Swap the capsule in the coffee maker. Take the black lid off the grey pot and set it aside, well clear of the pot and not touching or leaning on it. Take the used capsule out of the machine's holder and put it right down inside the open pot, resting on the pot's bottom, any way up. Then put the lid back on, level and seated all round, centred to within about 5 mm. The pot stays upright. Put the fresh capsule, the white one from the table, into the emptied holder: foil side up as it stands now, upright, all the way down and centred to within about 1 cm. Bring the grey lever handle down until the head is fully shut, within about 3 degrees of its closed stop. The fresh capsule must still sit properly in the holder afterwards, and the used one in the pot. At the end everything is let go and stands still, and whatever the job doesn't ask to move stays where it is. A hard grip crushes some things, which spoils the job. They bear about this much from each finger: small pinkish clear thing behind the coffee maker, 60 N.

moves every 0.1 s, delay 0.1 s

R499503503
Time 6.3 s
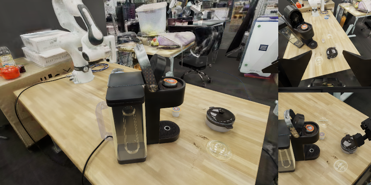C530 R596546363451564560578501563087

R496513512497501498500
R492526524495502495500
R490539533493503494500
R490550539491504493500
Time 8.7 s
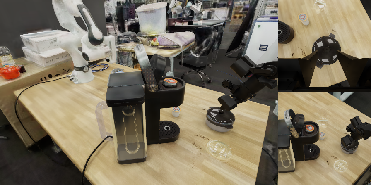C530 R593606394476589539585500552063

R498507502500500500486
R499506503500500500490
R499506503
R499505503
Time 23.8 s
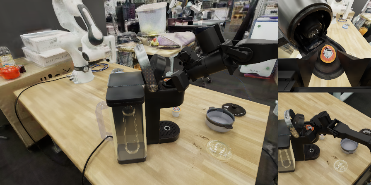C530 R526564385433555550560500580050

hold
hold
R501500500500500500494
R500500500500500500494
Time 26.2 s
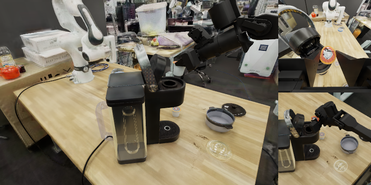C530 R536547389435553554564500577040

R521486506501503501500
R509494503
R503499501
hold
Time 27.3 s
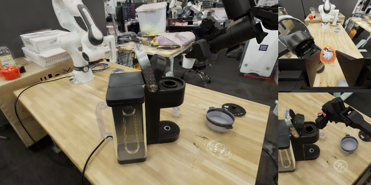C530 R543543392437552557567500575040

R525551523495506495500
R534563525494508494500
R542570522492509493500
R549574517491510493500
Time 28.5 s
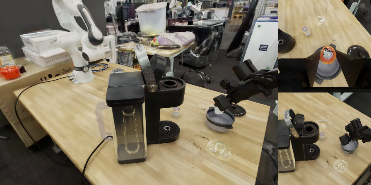C530 R589606401467578554585500552040

hold
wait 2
R501506500
R501512500
R500516500
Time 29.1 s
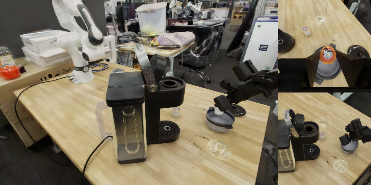C530 R589608401467577554585500552040

R500512500
R500510500
R500511500
R500511500
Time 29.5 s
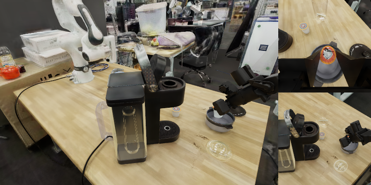C530 R589612401467577554585500552040

R500510499
R500508500
R500508500
R500507500
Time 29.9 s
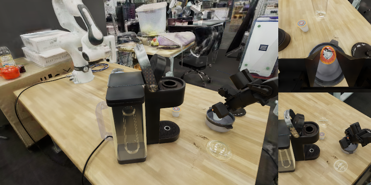C530 R589615400467577554585500552040

R500507499
R500506499
R500506499
R500505500
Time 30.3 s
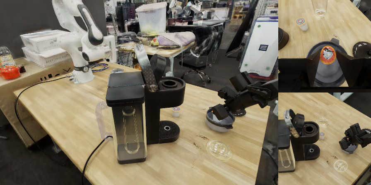C530 R589618400467577554585500552040

R500504500
R500504500
R500505499
R500505499
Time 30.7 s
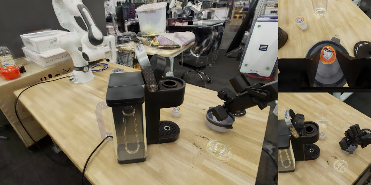C530 R589619400467577554585500552040

R501505500
R500505500
R500505500
R500506499
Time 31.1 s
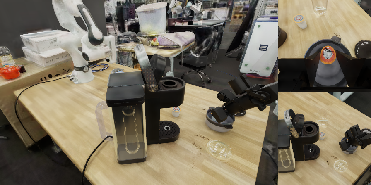C530 R589621400467577554585500552040

R500504499
hold
R501502500
hold
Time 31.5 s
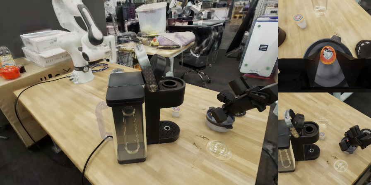C530 R589622400467577554585500552040

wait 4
R500500500500500500515
R500501499500500500515
R500501499500500500509
hold
R499498501
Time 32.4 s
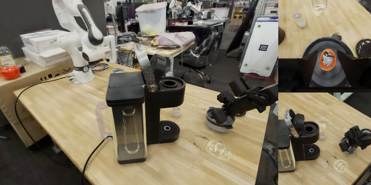C530 R589623400468578554585499552053

R500498501
hold
R501490498
R502480497
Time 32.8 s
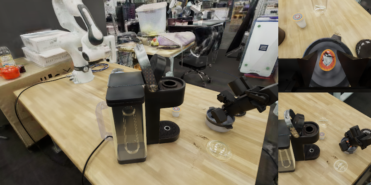C530 R589622400467577554586500552053

R503469494500500500515
R505462492500500500515
R505467492500500500514
R504477494500500500506
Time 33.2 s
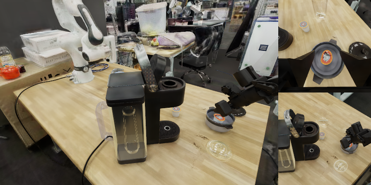C530 R590609398467577554586500552071

R502489497500499500505
R500496499
hold
hold
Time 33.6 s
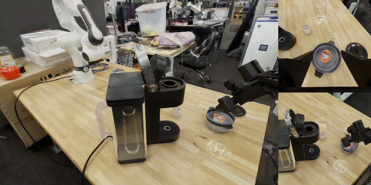C530 R591605397467577555586500552077

hold
R509504509498503499500
R533513531494510497500
R564525552490518495500
R584534557487523495500
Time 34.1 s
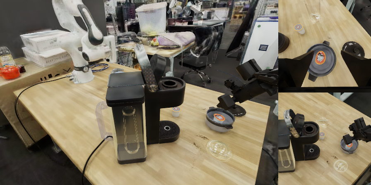C530 R599609405474581553590500544077

R585534546487521496500
R561524528491514498500
R526511510496506499500
R503502502
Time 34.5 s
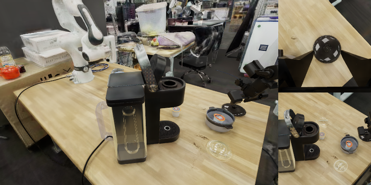C530 R627620421491589545598500520077

R497500500
hold
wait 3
R500503502500500500494
R500506503500500500494
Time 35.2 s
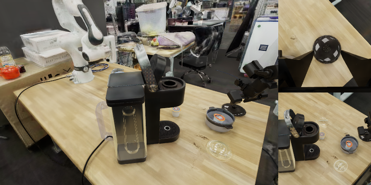C530 R627620421491589544598500521074

R499507504500500500489
R499507504500500500489
R499506504501500500489
R500505504
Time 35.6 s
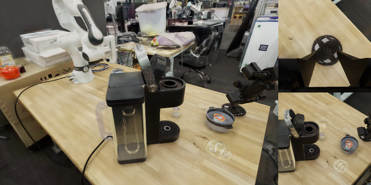C530 R627624423491589545598500521056

R499504503500500500493
R499504503
R499503503
R500503502
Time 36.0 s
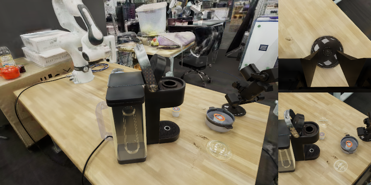C530 R626625424491589545598500521047

R500503502
R499504503
R499503503
R499503503
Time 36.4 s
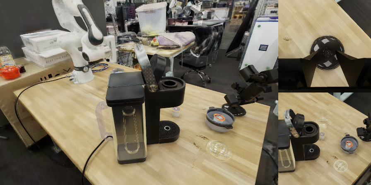C530 R626627424491589544598500521047

R499503503
R499503503
R500504503
R500504502
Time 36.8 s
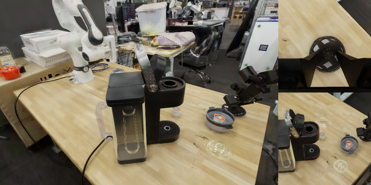C530 R626628425491589544598500521047

hold
hold
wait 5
R499500500500500500494
R499499500500500500494
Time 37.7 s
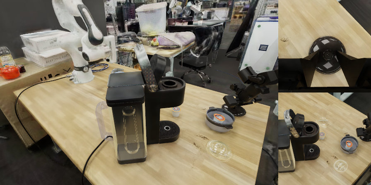C530 R626629426491589545598500521047

R500499500500500500488
R500500500500500500488
R500500500500500500488
R500500500500500500488
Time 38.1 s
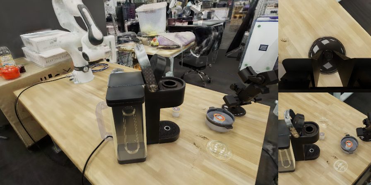C530 R626629426491589545598500521026

R500501499500500500494
R500500500500500500488
R500500500500500500488
R501500500500500500494
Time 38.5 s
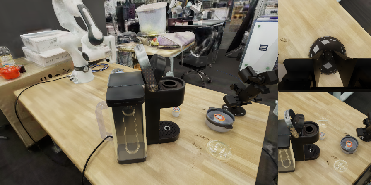C530 R626629426491589545598500521023

R500501499500500500488
R500500500500500500494
R500500500500500500494
R500500500500500500494
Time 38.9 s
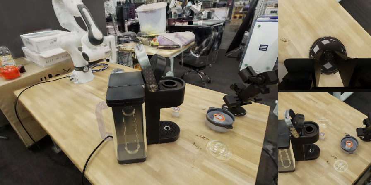C530 R626629426491589545598500521023

R500501500500500500504
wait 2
R500489500
R500479499
R500464501
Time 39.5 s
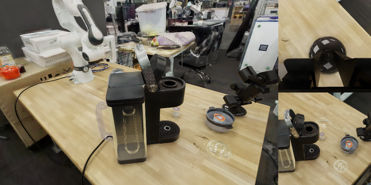C530 R626626425491589544598500521023

R500456501
R500462501
R500473500
R500487500
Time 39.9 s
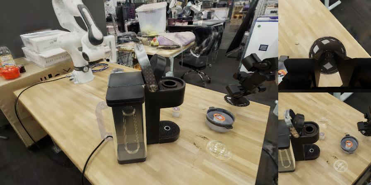C530 R626613426491589545598500521023

R500495500
hold
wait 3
R487500494500497500500
R457500476500490500500
